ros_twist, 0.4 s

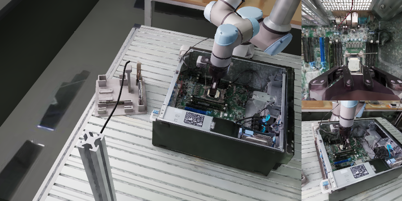R 332 -70 42, 0 1 -100, -100 0 0, 40. Camera 1239 -78 998, -62 -19 -76, -30 95 1

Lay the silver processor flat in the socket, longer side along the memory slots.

twist: {linear: {x: -0.002, y: -0.001, z: 0.005}, angular: {x: 0.01, y: -0.15, z: 0.00}}
gripper: {position: 0.054}
